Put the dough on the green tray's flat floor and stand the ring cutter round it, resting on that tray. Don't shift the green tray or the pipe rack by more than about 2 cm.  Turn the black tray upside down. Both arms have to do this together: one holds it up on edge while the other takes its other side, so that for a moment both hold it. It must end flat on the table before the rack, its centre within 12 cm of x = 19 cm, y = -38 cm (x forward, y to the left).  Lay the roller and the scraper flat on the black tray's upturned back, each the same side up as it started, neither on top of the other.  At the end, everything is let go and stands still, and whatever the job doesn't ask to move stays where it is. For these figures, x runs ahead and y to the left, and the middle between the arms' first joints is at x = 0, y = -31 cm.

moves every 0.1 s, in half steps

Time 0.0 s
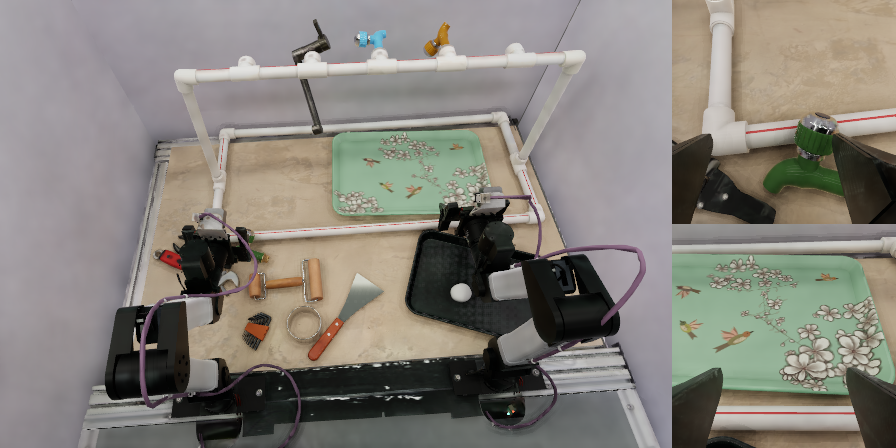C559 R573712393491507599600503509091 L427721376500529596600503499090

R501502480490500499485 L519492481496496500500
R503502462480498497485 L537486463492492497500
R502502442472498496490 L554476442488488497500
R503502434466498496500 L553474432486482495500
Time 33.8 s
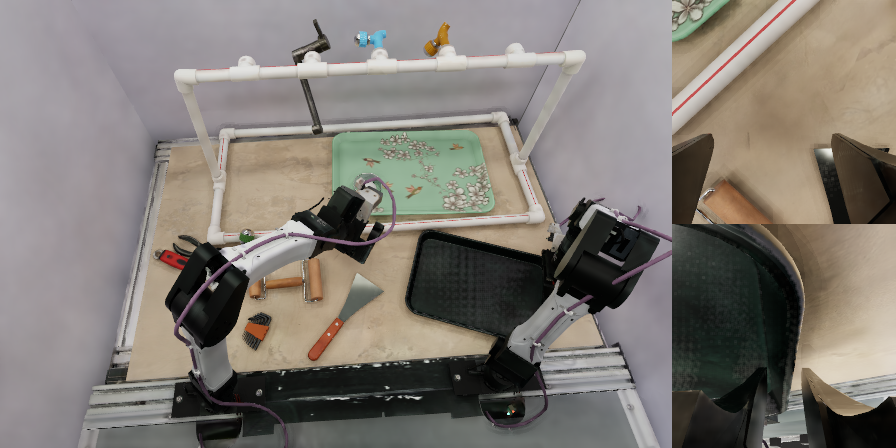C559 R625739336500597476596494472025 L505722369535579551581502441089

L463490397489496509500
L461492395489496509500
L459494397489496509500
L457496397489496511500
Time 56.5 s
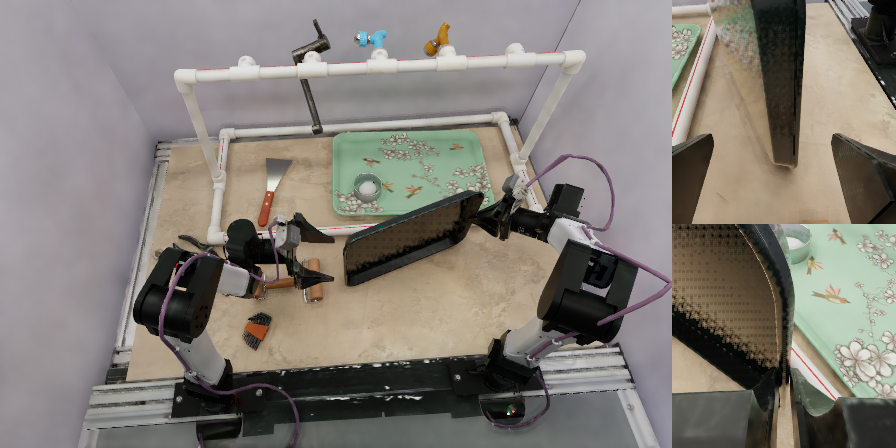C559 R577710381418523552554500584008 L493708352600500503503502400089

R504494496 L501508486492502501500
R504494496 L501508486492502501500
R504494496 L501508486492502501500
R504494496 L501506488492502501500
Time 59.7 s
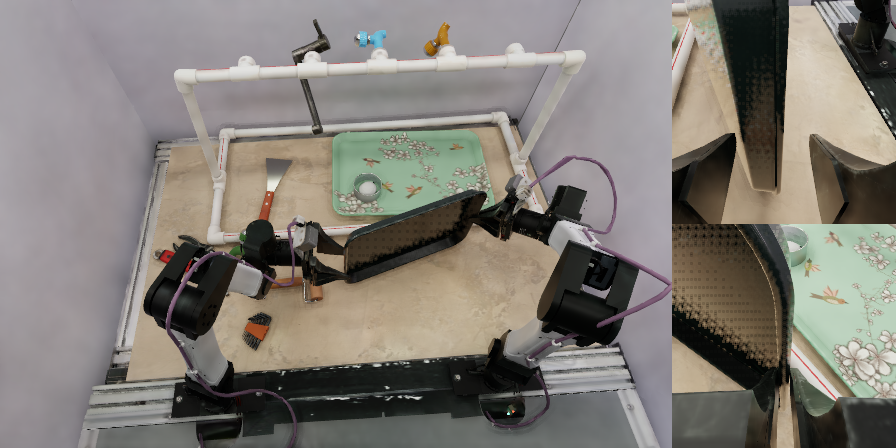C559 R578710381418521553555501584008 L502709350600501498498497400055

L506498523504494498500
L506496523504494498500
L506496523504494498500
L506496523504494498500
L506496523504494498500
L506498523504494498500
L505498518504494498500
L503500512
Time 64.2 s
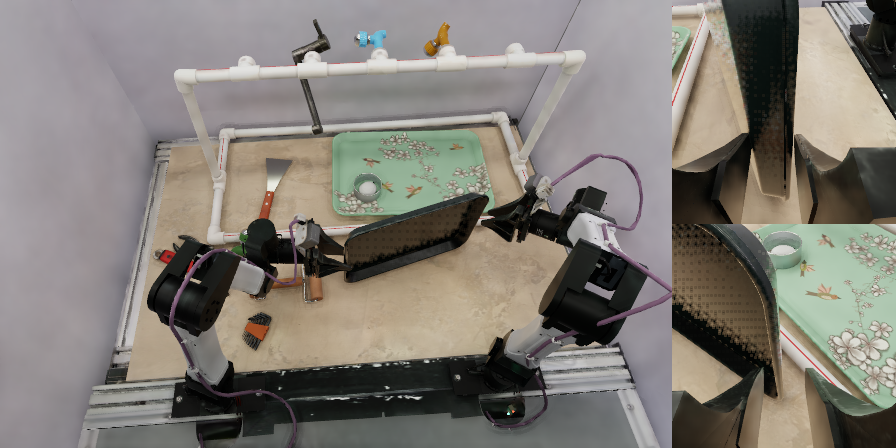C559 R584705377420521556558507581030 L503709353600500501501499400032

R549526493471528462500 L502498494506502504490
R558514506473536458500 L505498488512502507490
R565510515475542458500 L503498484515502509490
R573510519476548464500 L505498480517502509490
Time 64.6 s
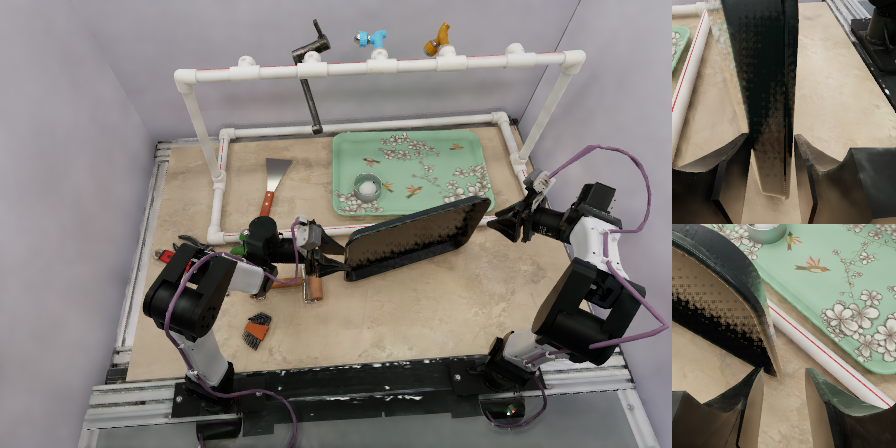C559 R587702375429535561568508573030 L504709352600503501500503400032

R579510524478554466500 L505502480521502512490
R581504524482558471500 L505506480523502512490
R580498526486560473500 L504510478525502514490
R578492526490556477500 L504512476525502514490
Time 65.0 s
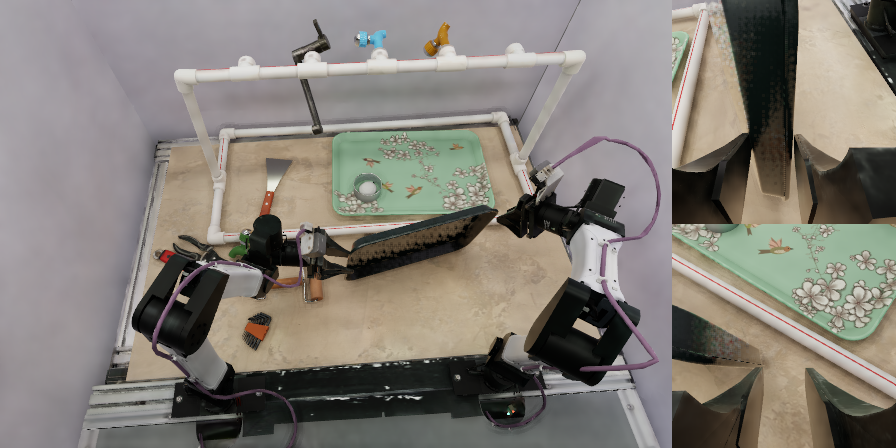C559 R593700376446545571582508557030 L505708349600507499498513401032

R574492527493554479500 L504516476527502516490
R564500525495542482500 L502520470533504518490
R555506522497530482500 L502526466539504519490
R547510519499522482500 L503532462545504521490
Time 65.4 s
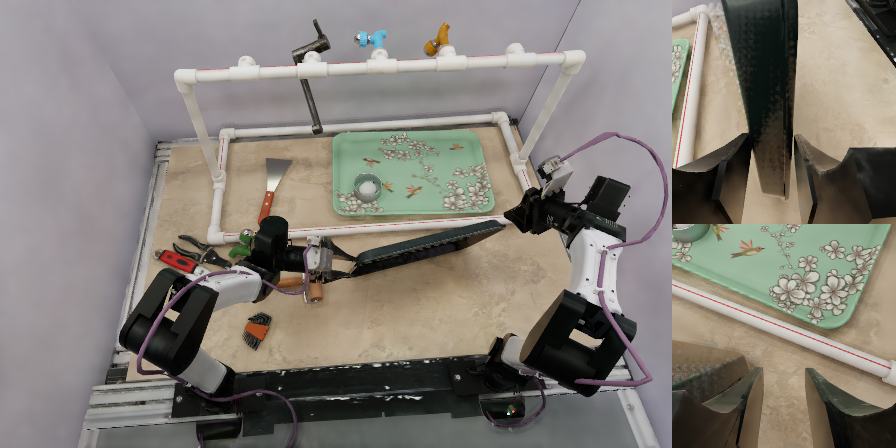C559 R597698377456547577589509545030 L507708346599513498494529405031

R543514517499516482500 L501540460549506522490
R541514517499514480500 L497548456551506522490
R541512517499514480500 L495554458553506522490
R539512517499514480500 L493560459553506522490
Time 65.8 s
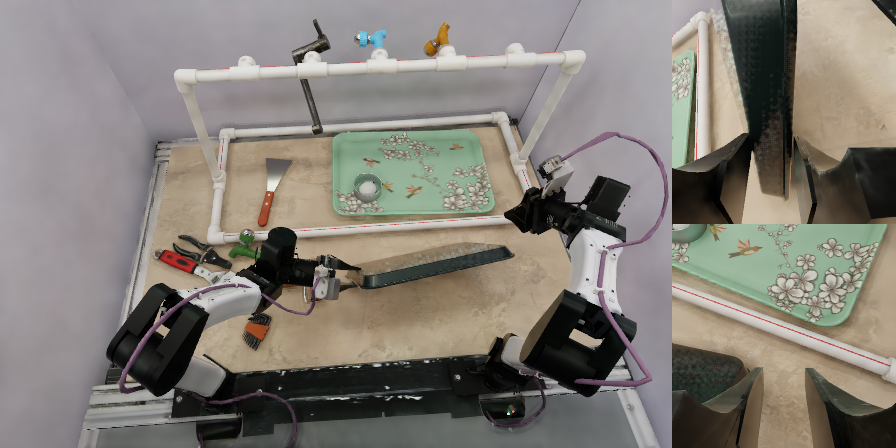C559 R597698377457547577589509544030 L508710340598521498487552416031

R539512517501514480500 L491562461552504524490
R539512517501512480500 L488564465552504524490
R539512517501512480500 L486566469552504524490
R539510517501512480500 L484570473550502524490
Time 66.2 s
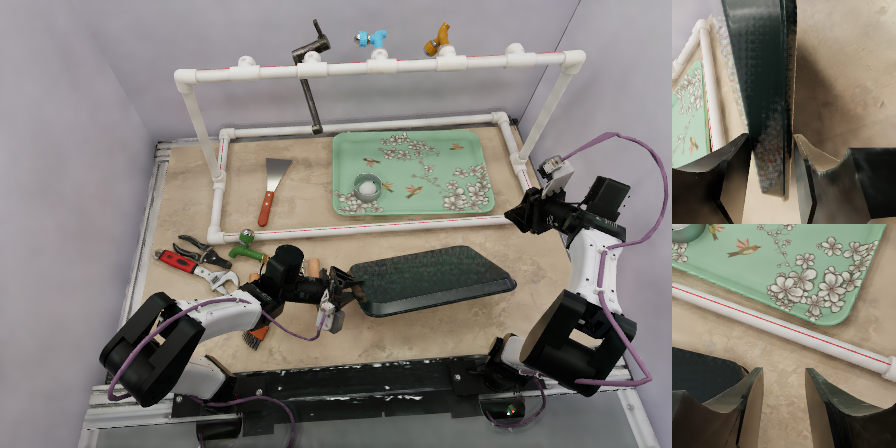C559 R597698377457548577589510544030 L509715335596528501479572434031

R539510517501512480500 L482574477551502522490
R539510517501512480500 L479578480551502522490
R539510517501512480500 L477578484551502522490
R539510517501512480500 L477578488549500520490
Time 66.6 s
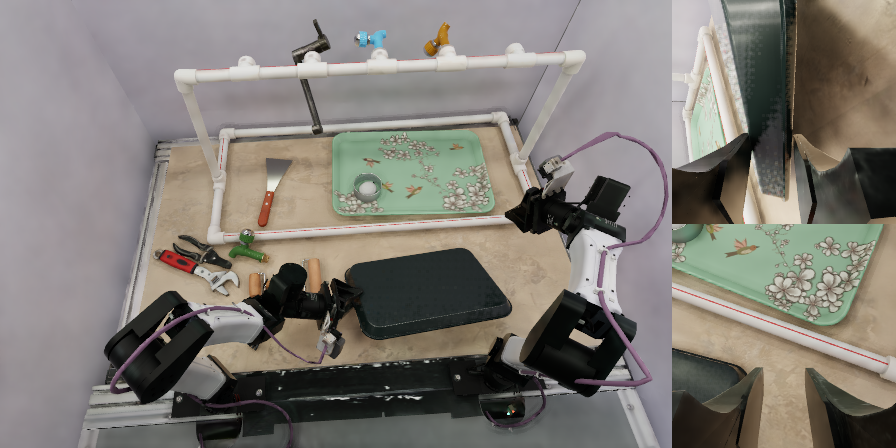C559 R598698378459548577590508543030 L509722332594533505472586457031

R535510515501510482500 L476576492547500519490
R529510512499508484500 L476570496541498519490
R522510508499506488500 L476562498535496517490
R518510505499506490500 L474552498523496514490
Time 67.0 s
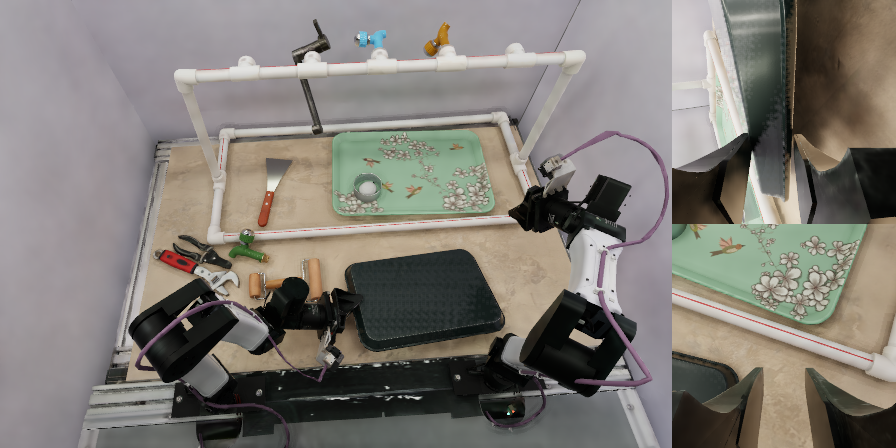C559 R600698379462549579591505541030 L509729331593535510467592478031

R516510505499504492500 L474548498519496513490
R514510505499504492500 L474544498515494513490
R512510503498504494500 L476546496515496513490
R512512503496504494500 L476540496509496511490
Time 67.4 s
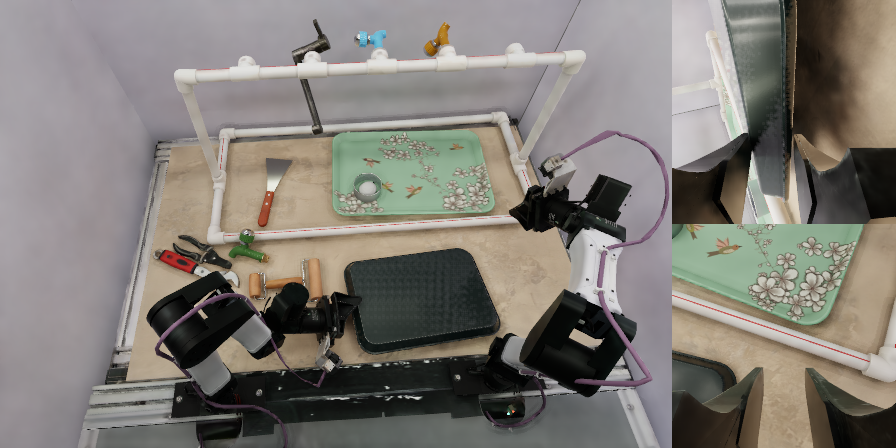C559 R600698379463549579591503540030 L508732331592536512465593488031

R512512503496502494500 L476540496509496511490
R512512503496502494500 L474540494511496511490
R512512503496502494500 L476538492507496511490
R512512503496502494500 L476532492503494510490
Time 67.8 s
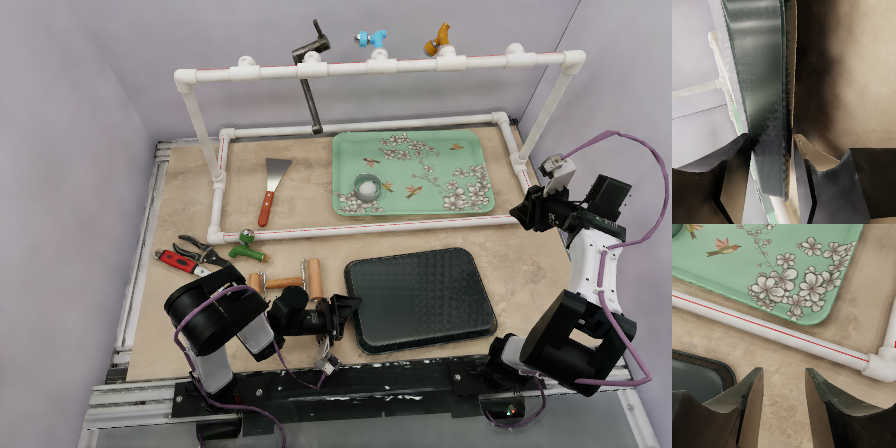C559 R601698379463549579591503540030 L508734332592536514465593494031

R512510503496502494500 L476528492499494510490
R512510503496502494500 L476528492497494510490
R510508503498502496500 L476528492497494510490
R508506501 L478528492497494510490
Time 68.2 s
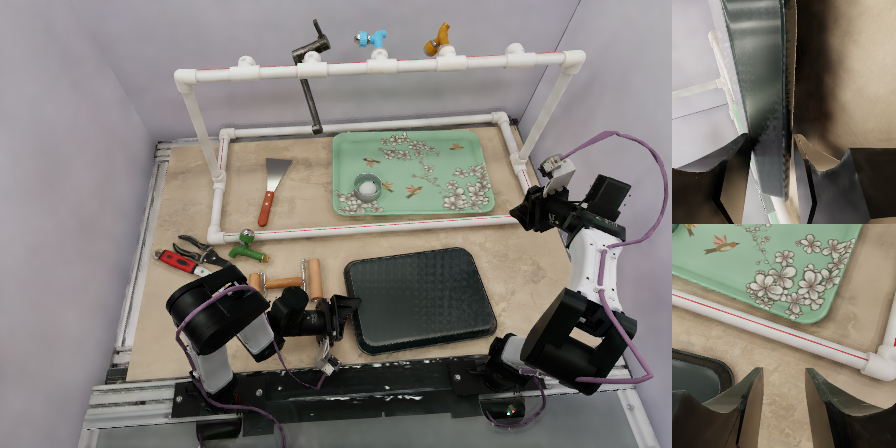C559 R601699379464549579592503540030 L508734332592536514465593495031

R508506501 L478526492497494510490
R508504501 L478526492497494510490
R506506502 L478526492497494510490
R506506502 L478526492497494510490
R506506502 L478526492497494510490
R508506501 L478526492495494510490
R508506501 L476528492495494510490
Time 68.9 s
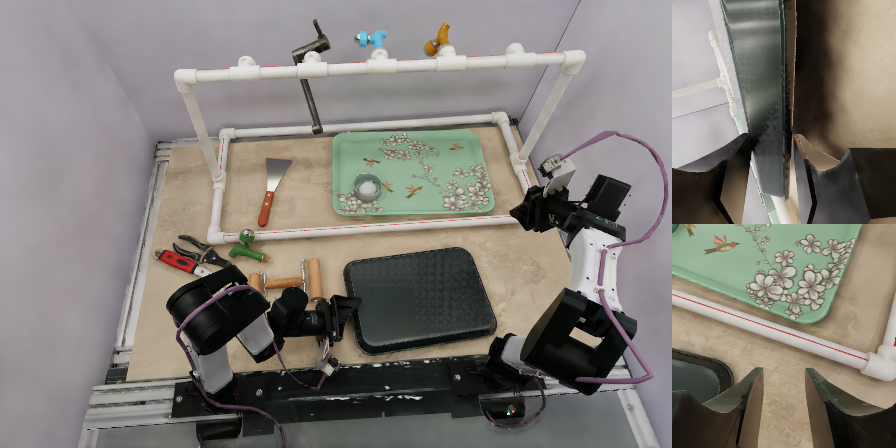C559 R601699379464549579592503540030 L507734331592536515465593495031

R506506500 L478526494495496510490
R506506502 L480526495495496510490
R506504502 L482526493495496510490
R506504502 L483526491495496510490
R508506501 L482526493495496510490
R508506501 L480526495495496510490
R508504501 L480526495495496510490
R506506502 L480526495495496510490
R506506502 L482528493495496510490
R506506502 L482526493495496510490
R506504502 L484526493495496510490
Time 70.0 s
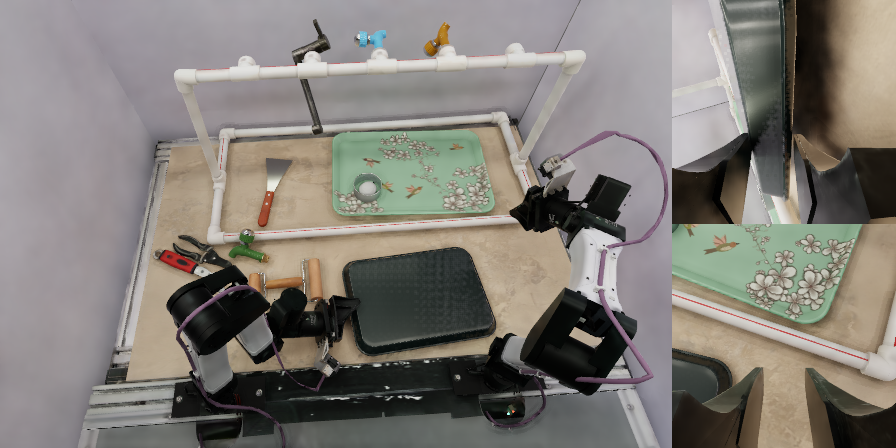C559 R601699379464549579592503540030 L507734331592536515465593495031

R506506502 L484526495495496510490
R506504500 L484526495495496510490
R508504501498502496516 L482524495495496510516
R508506501498502496516 L482522495495496510516
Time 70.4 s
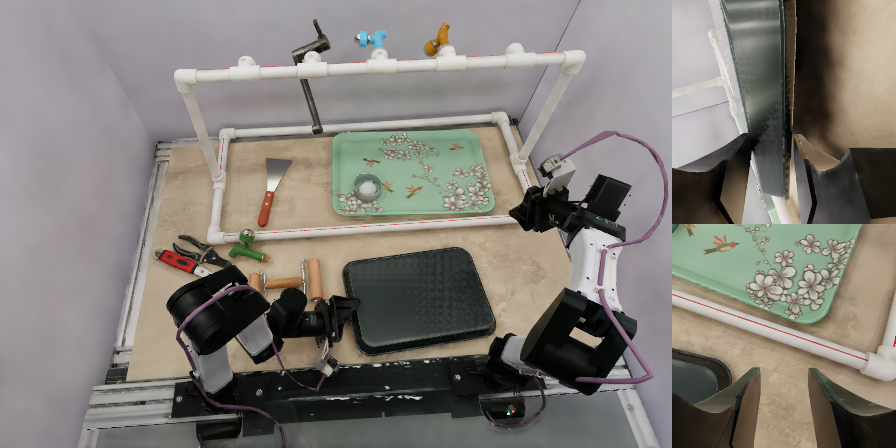C559 R601699379464549579592503540034 L507734331592536515465593495031

R506506500498502496512 L480520495495496510515
R506504500 L486506495
R506504500 L480502493
R506504500 L473502490
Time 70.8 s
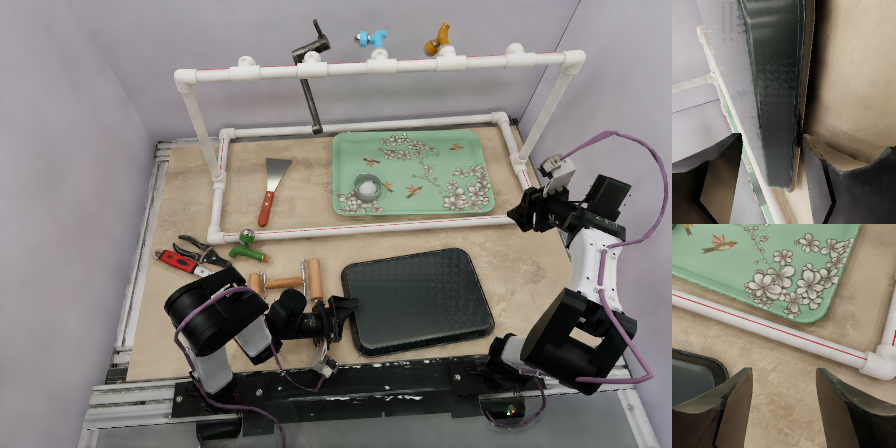C559 R601699379464550579592503540046 L505736331590539517461592493045

R506504500 L463498489
R506504500 L459494489
R504504500 L469464492492496497500
R504504500 L480436495486492495500
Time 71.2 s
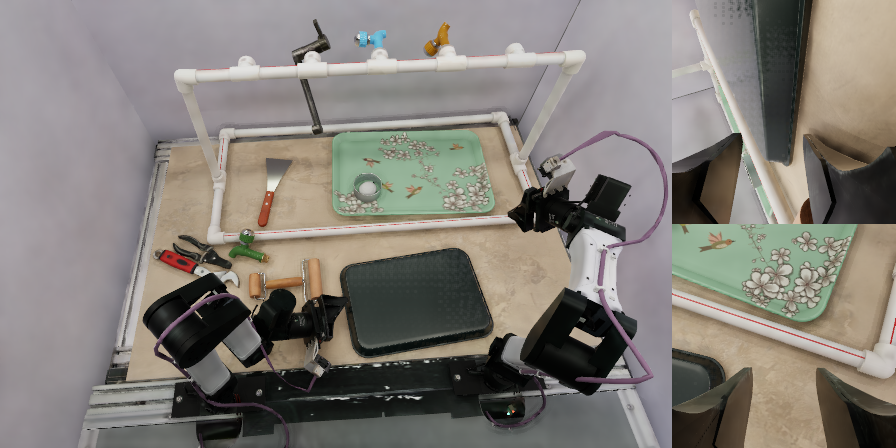C559 R602699379465550579592502539046 L499733332589539521462592492045

L492442493486494493500
L488450503476484496500
L483470513462476501500
L483476515464476503500
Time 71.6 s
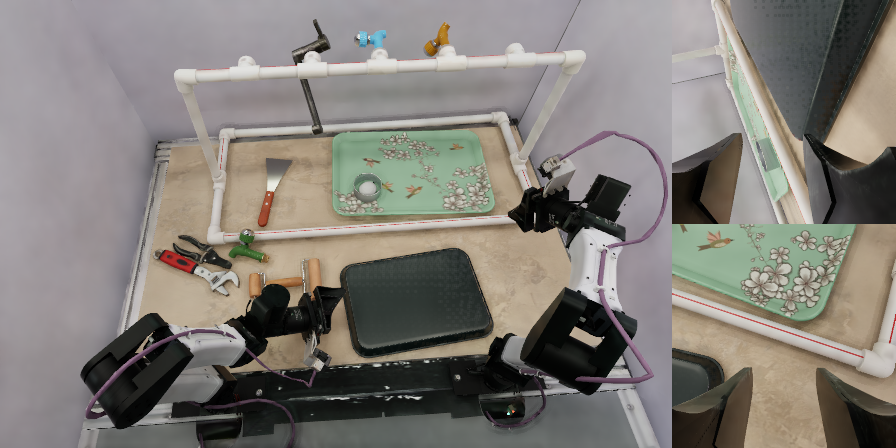C559 R602699379465550579592501539046 L498721333590536526467593486045

L480466529466470496500
L471490536462464495500
L463512547454458495500
L460508557457454489500
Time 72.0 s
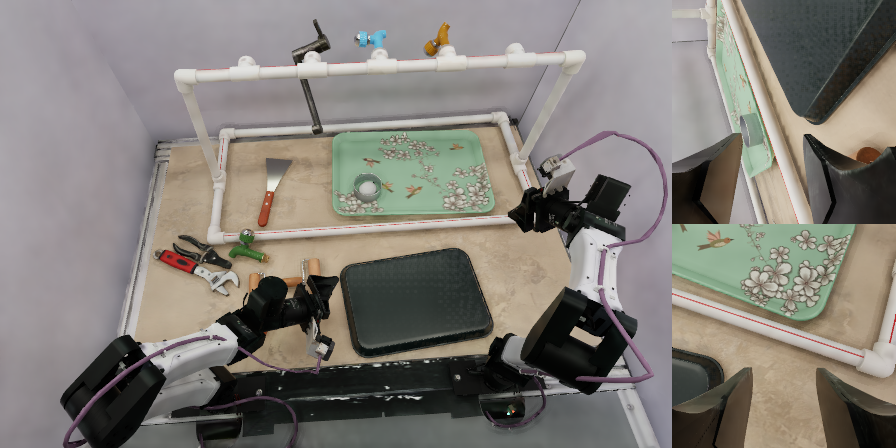C559 R602699379465551579592502539046 L494719338585538535473591468045

L461494563461452485500
L465490566465452483500
L465490566465454483500
L465492566465454481500
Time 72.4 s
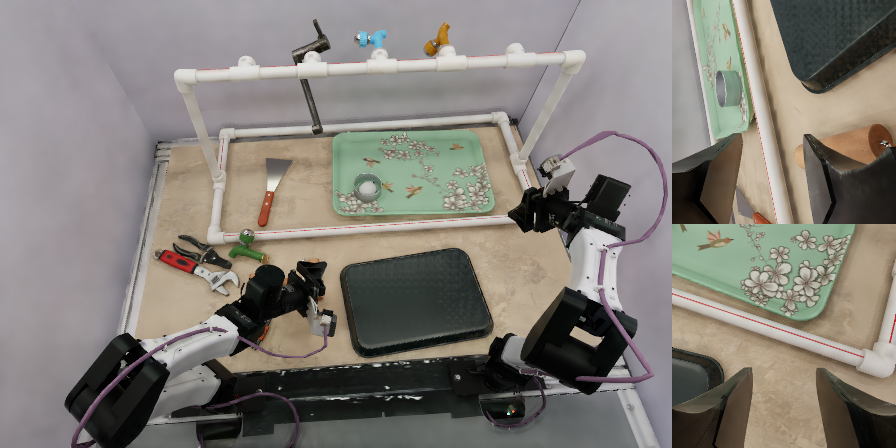C559 R602699379465551579592502539046 L489718347578541548487585449045

L463492566465452481500
L463492566465452481500
L463492564465452481500
L461492565465452481500
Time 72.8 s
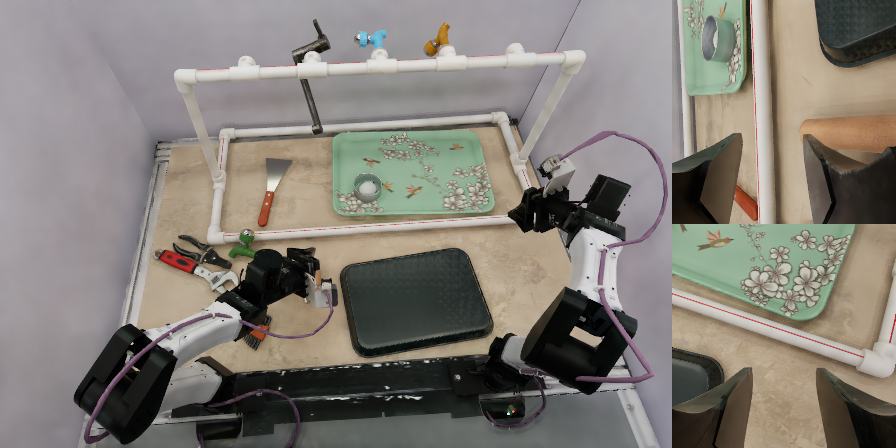C559 R602699379465551579592502539046 L483718357568544559506577436045

R470504494498492498500 L461494563467454482500
R441508488498482498500 L464496560467454484500
R439508486498482498500 L473496544475466486500
R427508479498480496500 L477496536477470486500
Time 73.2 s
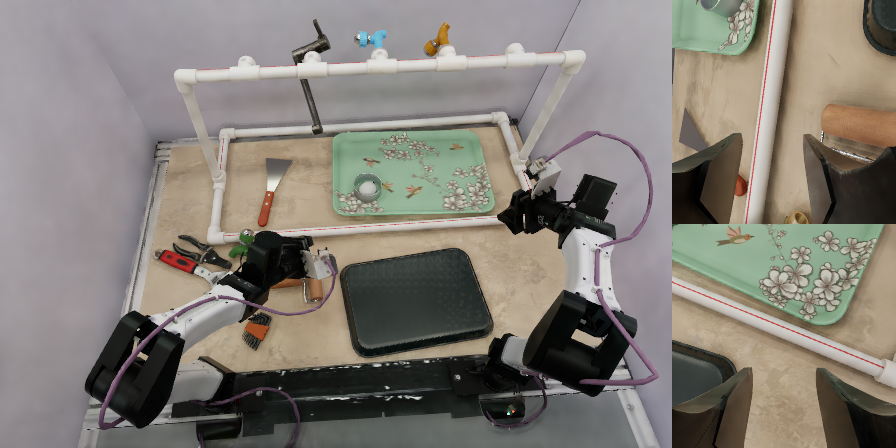C559 R596701379460552576589502545046 L478718365558549565522568430045

R424504475498480494500 L477496534479472486500
R410508472498474494500 L475496540479470486500
R430506475498480496500 L482492533485476489500
R434508475496482496500 L482492533485476489500
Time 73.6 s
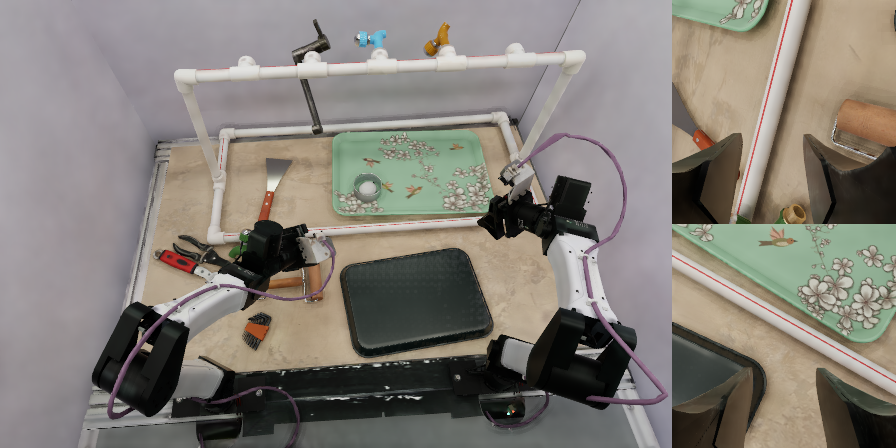C559 R583702376452553570582499557046 L475718369551553568534560428045

R432512475494480496500 L480492533483474489500
R416514470494476494500 L477492540481472489500
R430512473496480496500 L479492535485476489500
R434510473496482496500 L480494533485476489500
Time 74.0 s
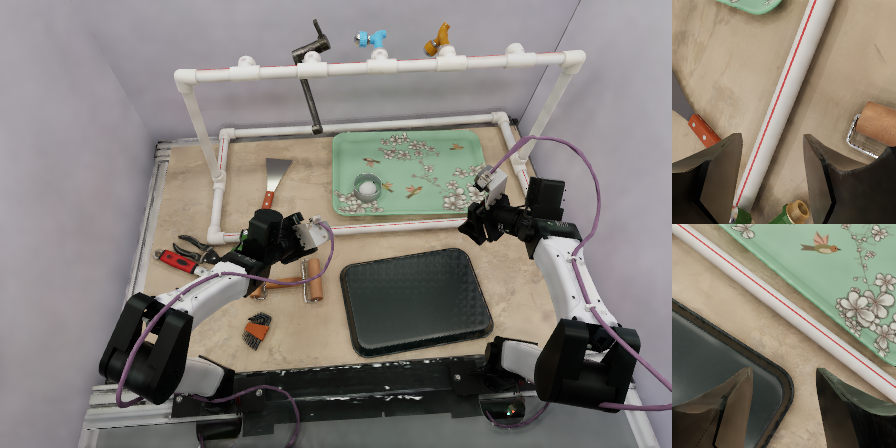C559 R572704374445555563574498567046 L472718374545556569543554428045

R432510473496482496500 L480496533483474489500
R418512472494478496500 L477492540481472489500
R432510475496484498500 L481490535487476489500
R435506479496486498500 L478492530485474489500
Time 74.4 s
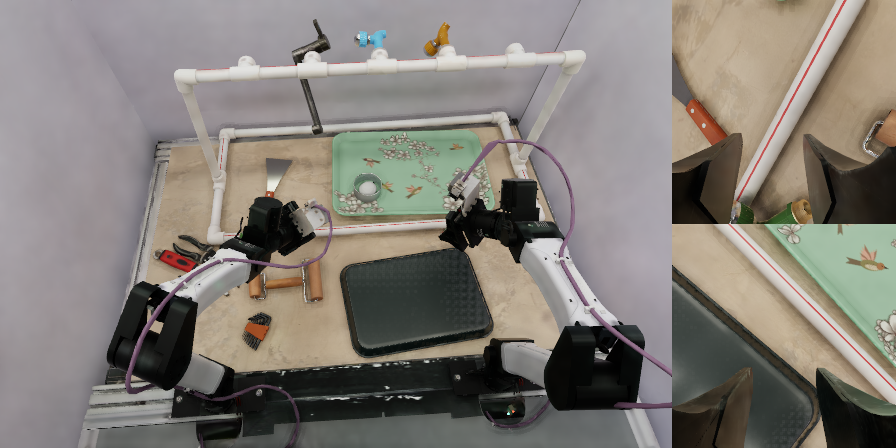C559 R559706370439558553564497577046 L469718379539560570554547430045

R433508481496486498500 L478496529483474489500
R419506480498482496500 L475496538481470489500
R433506485498484498500 L480494533485476491500
R437508487496486498500 L478496530485476491500
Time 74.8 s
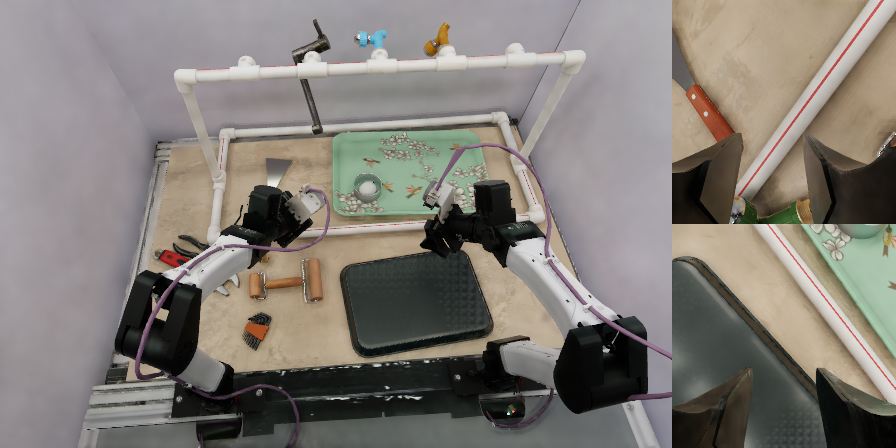C559 R547708366434561544553496584046 L466718383532565569563540433045

R435510489496486498500 L476496528483474491500
R419508488496482498500 L473496536483470489500
R430498491500486500500 L478496530485474489500
R432490499502488500500 L478498529485474489500
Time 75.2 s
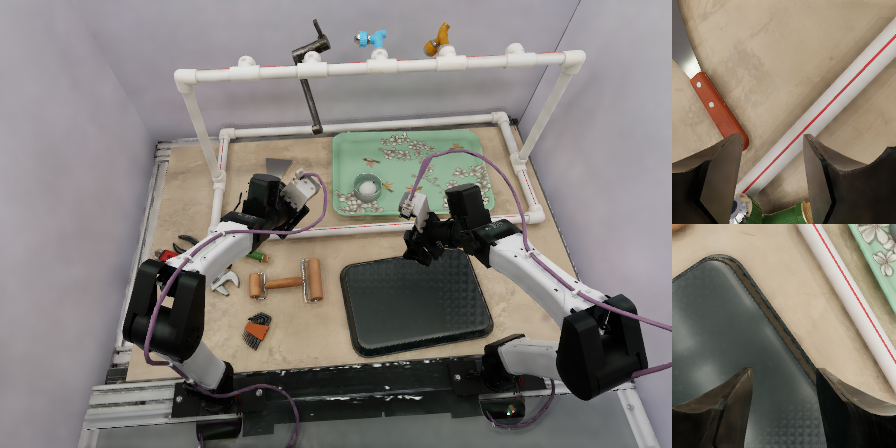C559 R537713361432565533543499590046 L463718388526569568571533438045

R428484503504486500500 L476498528483474489500
R412486500504482500500 L473494536483472489500
R426486499502484502500 L478494530485476491500
R428488499502486502500 L476498526485474491500
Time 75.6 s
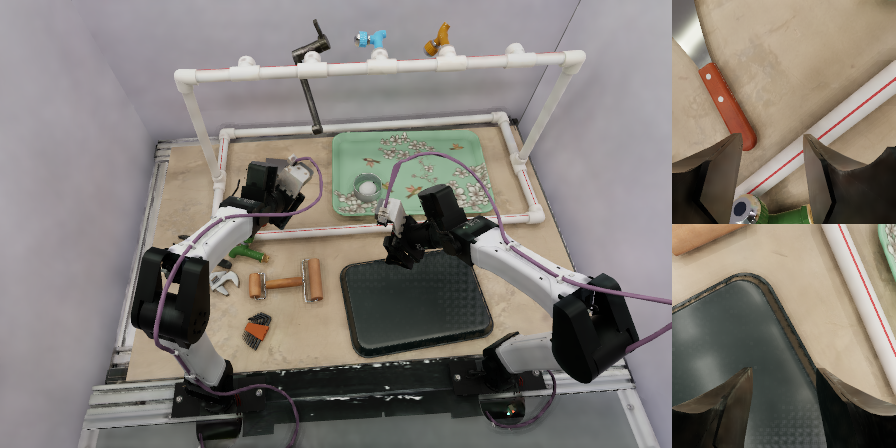C559 R526714359430567525532499595046 L460718393521573565579527445045

R424486501502484502500 L476500524483474491500
R408486497502480500500 L474498532481470489500
R422486496502484502500 L476498526485476491500
R426488495502484500500 L474498524483474491500
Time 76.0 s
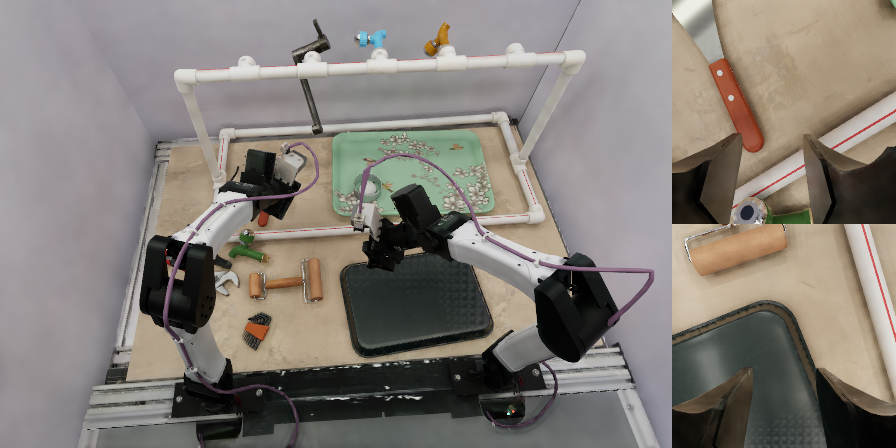C559 R514716357429569515521499598046 L457718398516577562585521452045

R424488495502484500500 L474500522481474491500
R408490491502478500500 L474498530481470489500
R425492489500482500500 L476500524485474491500
R429496487498482500500 L475502518483474491500
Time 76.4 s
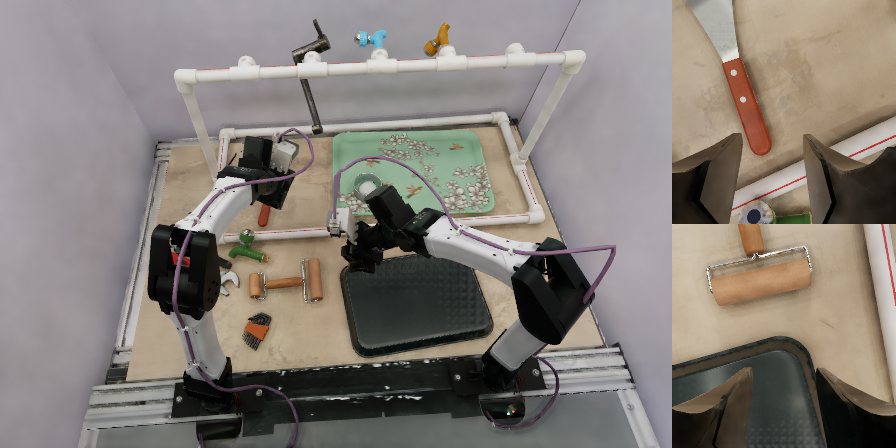C559 R502717355429570508510500599046 L454718402512581558591514461045

R427494489498480498500 L475502518481474491500
R411494486500476498500 L472498528479470490500
R427496481498478498500 L474500522483474491500
R433504479498480498500 L473508516480474493500
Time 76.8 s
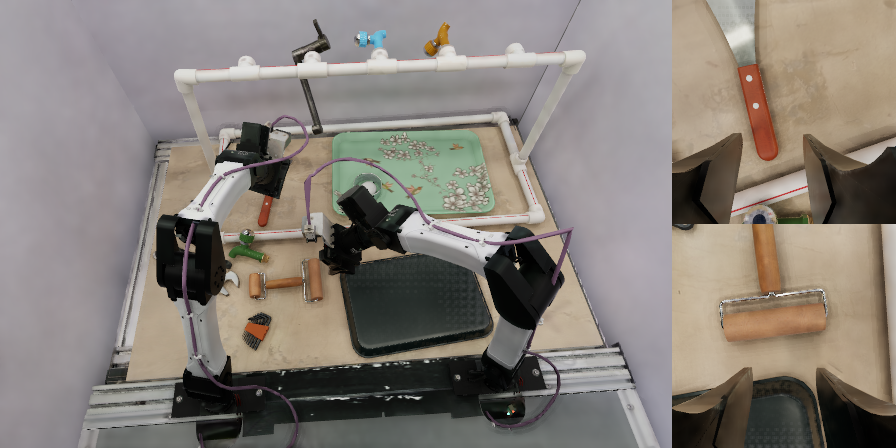C559 R490719353429571500500500600046 L451718407508584553595509471045

R437506481496482498500 L475512510480474493500
R429506485498482500500 L475508516481474491500
R431506481498484500500 L475508516483476491500
R457500483498488500500 L480506505486482493500
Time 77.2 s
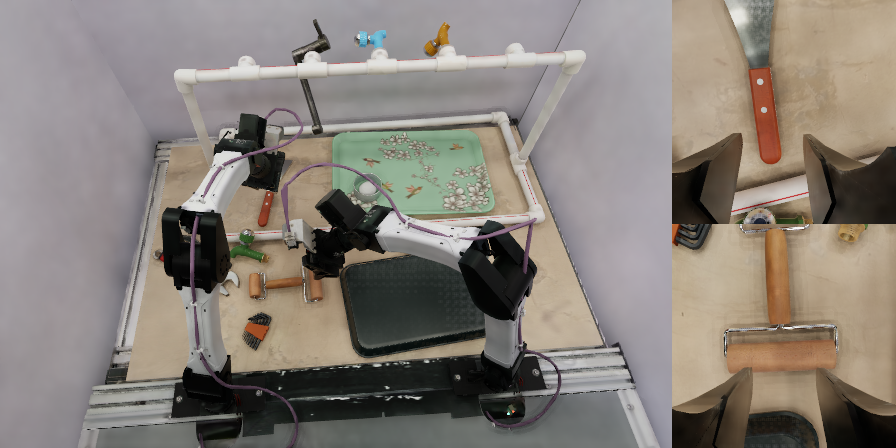C559 R481722352431572494492501600046 L449719411505588548598505480045

R467496488498492502500 L486514497488486495500
R470496494 L492522493492490495500
R466498494 L494526500494492498500
R467500492 L494526502496494498500
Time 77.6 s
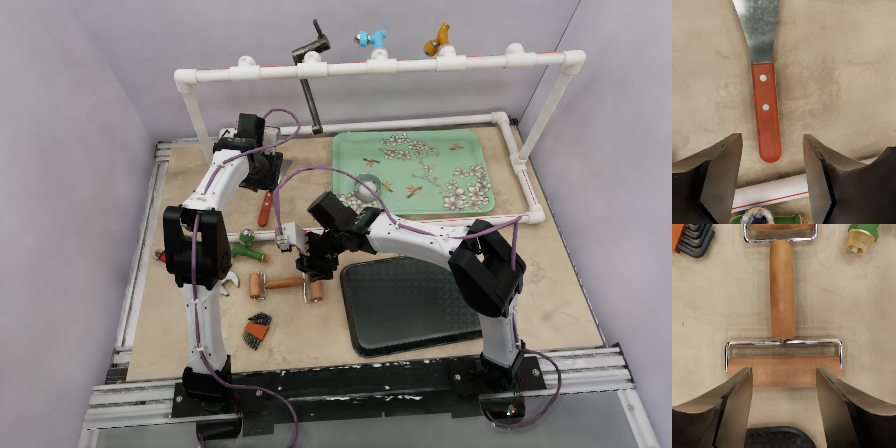C559 R478724351432573492490501600046 L448721410505589545599503483045

R468496494 L494528504496494498500
R468492500 L494528504498494498500
R468488504502502506500 L494530506498494498500
R466490504502502506500 L492532505498494498500
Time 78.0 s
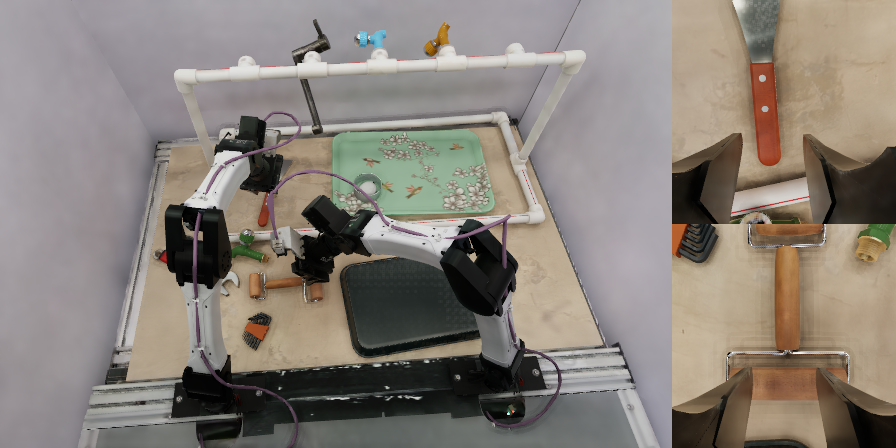C559 R476726350432573491489502599046 L448723410504590544599503484045

R470488502 L494528506498494498500
R476486502 L492522503
R482482503 L492516503
R484482505500504504500 L492512503
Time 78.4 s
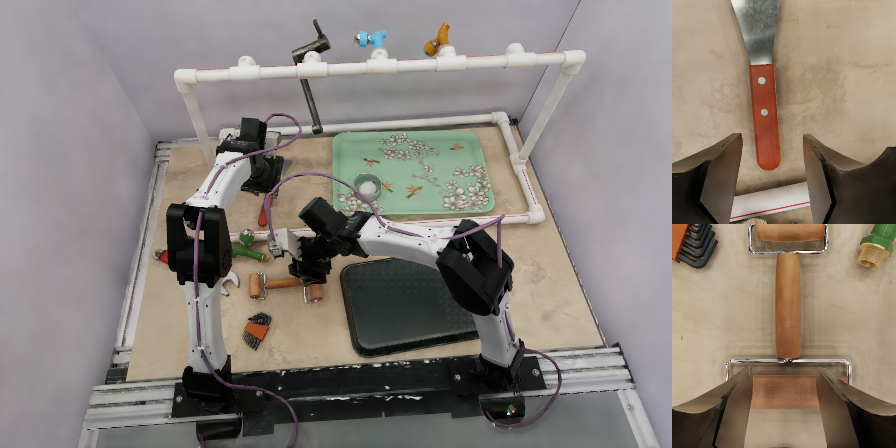C559 R474727350432573491488501599046 L448725411504590543599503485045

R484482505 L492512503
R484482505 L492512503
R486484501 L492512503
R488486501 L494512504
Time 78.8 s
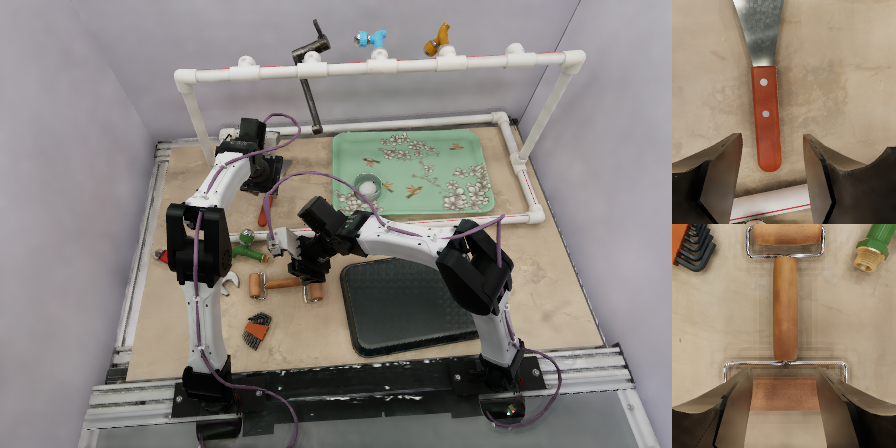C559 R474727350432573491488501599046 L447726411504590543599503486045

R488486501 L496510502
R488486501 L500504500
R488486501
R488486501
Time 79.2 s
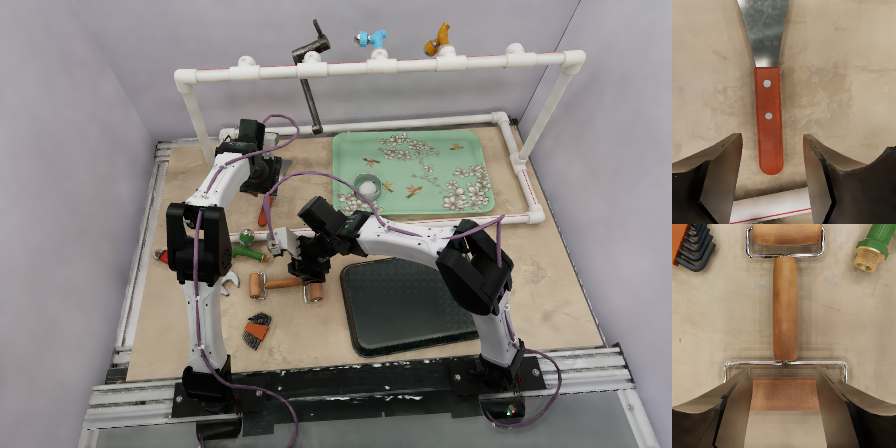C559 R474726350432573491488501599046 L447727411504590543599502487045

R488486501
R490488499
R494492498
hold
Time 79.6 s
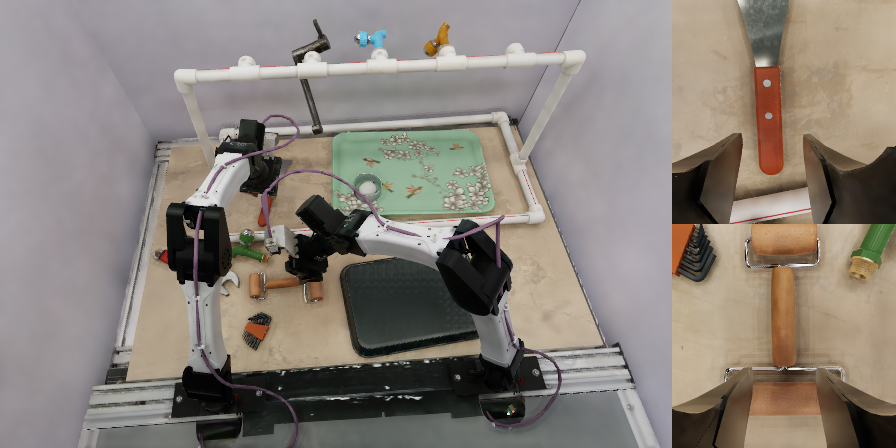C559 R472725351431572492489501599046 L447727411504590543599502487045

hold
hold
hold
R488518499 L497518512502498498500
R478536498 L494532524
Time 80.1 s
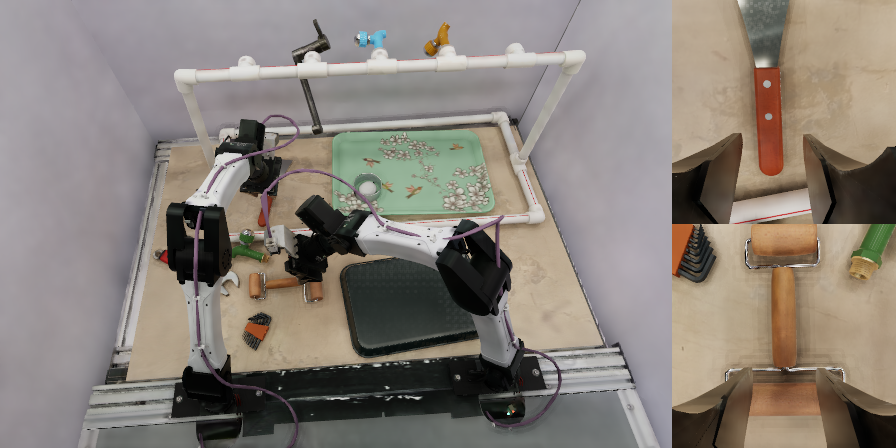C559 R472726350431572492490502599046 L447727411504590544599502487045

R472548496 L492544529500496500500
R476538498 L490540523
R478526502 L492528526
R479514507504502506500 L496506530506498498500
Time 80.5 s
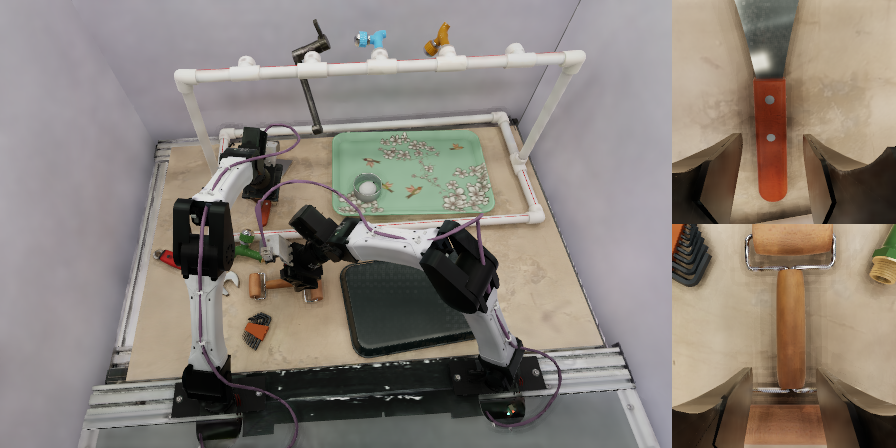C559 R469733349433573491490503599046 L446736412503592539599502488045

R477514506504502506500 L499496536510498499500
R480518505504502504500 L500498534510498499500
R484518503 L498502530508498499500
R484516503 L498504528506498500500
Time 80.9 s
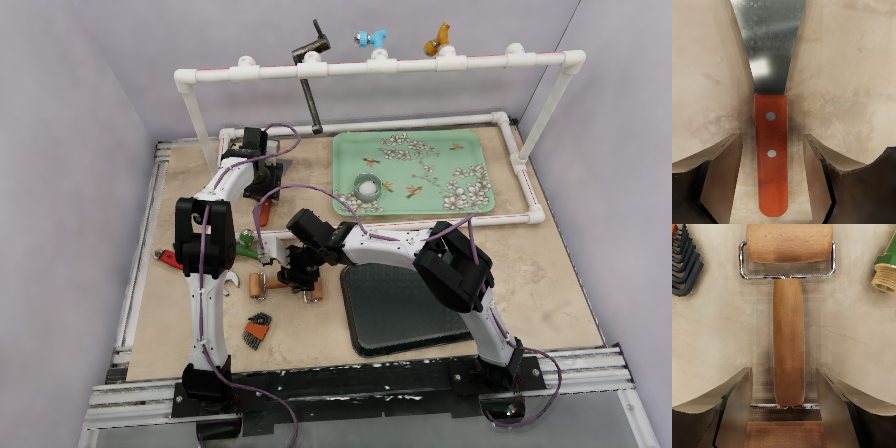C559 R467736349432573491490502599046 L446738414503591541599502489045

R486512505 L498502528506498500500
R484512505 L498502528506498500500
R486508505 L498498526506500500500
R488502505 L498492522506500500500
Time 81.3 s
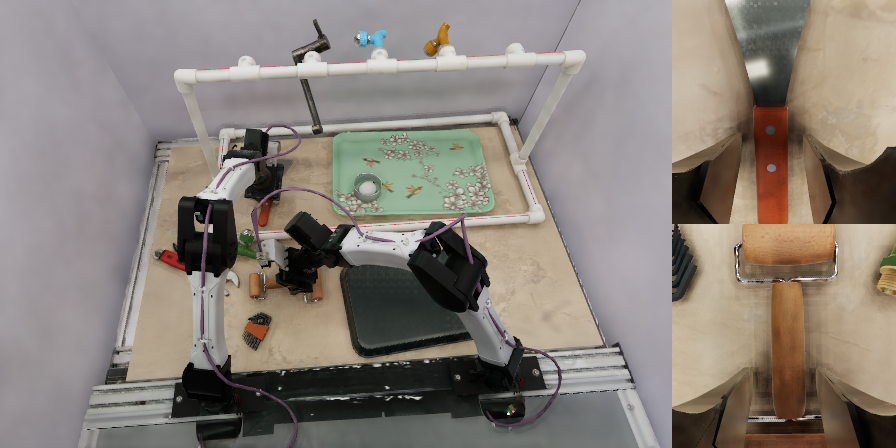C559 R466738349432573492490502600046 L446740416503591541599502489045

R492498503 L497488520506500500500
R494496506 L497488516
R494496504 L497488516
R494496504 L497488516
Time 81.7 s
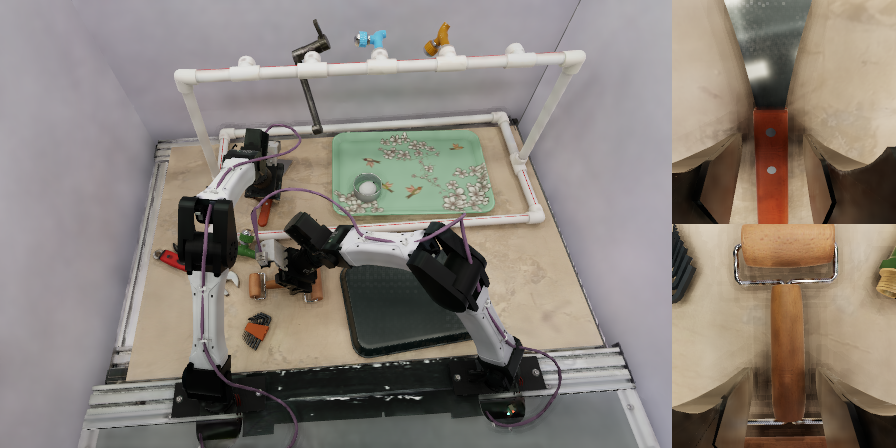C559 R465738349432573492490502600046 L446740416503591541599502489045

R494496504 L497488516
R496496504 L497488516
R496496504 L497488516
R496498504 L497490514
R496496504 L497494510
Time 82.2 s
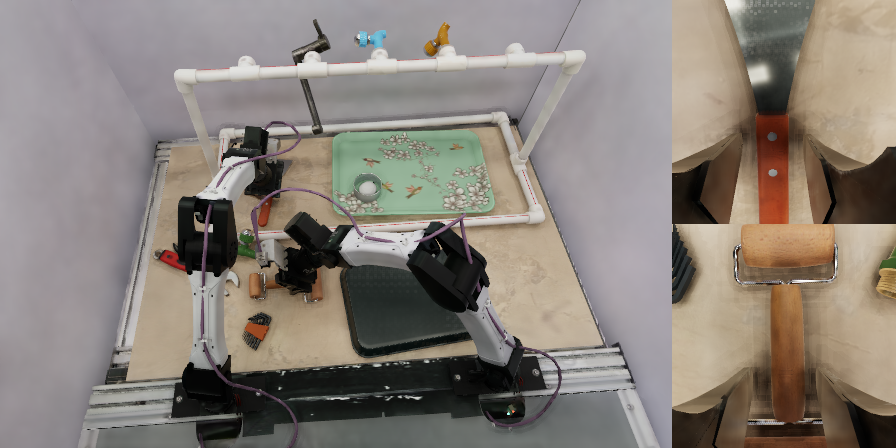C559 R465738349432573492491502600046 L446739418503590543599502489045

R496496504 L498498504
R496496504
R496496504
R496496504
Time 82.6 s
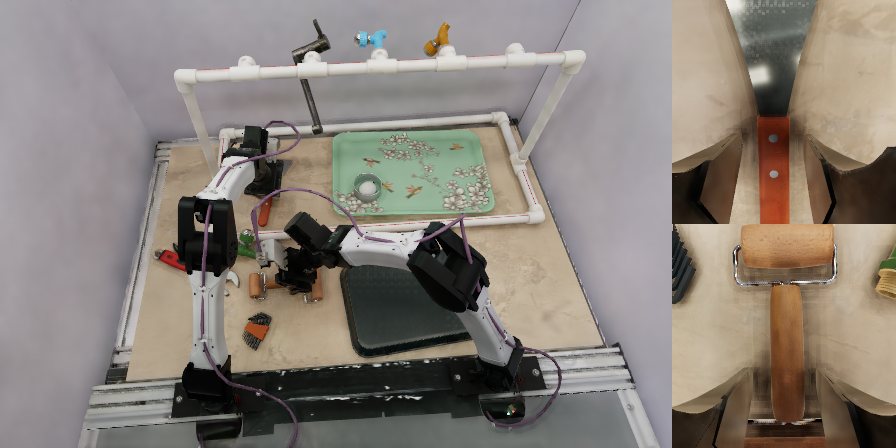C559 R465738349432573492491502600046 L446739418503590543599502489045

R496498504
R496498502
hold
hold
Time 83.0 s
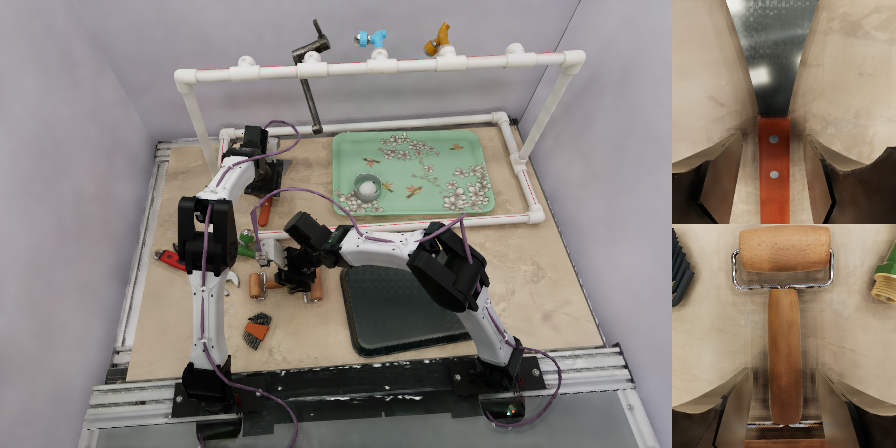C559 R465738350431572493491501600046 L446739418503590544599502489045

hold
R500500500500500500460 L498502498500500500460
R500500500500500500460 L498502498500500500460
R500500500500500500467 L500502498500500500466
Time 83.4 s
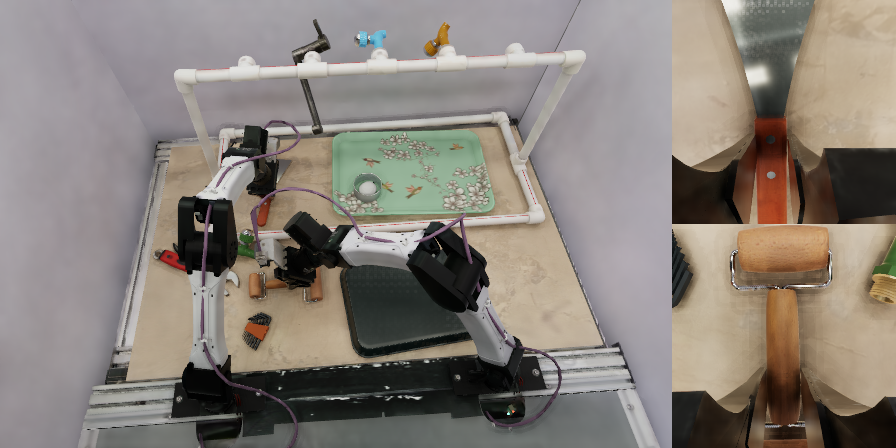C559 R465738350431572493491501600023 L446739418503590544599502490022

R502502498498498500478 L500502498500500500478
R502502498498498500477 L500502498500500500478
R502500498500498500477 L502502498500500500478
R510472497 L502470498
R520444495 L502440498
R547414489 L507404482500504500490
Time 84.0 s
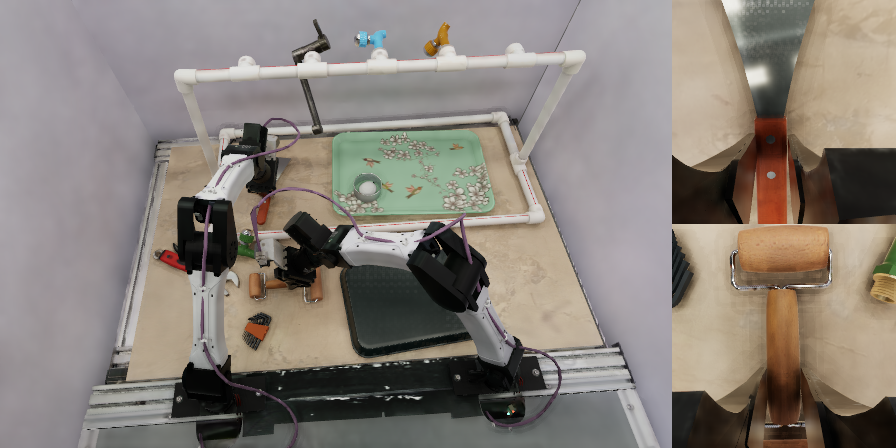C559 R465737349432573492491502600023 L446736419503590544599502490022

R571386483 L513380465500506500490
R588388476 L523404427496512500490
R596408475503496508490 L533414406498518500490
R602444473502494506490 L541426397504522498490
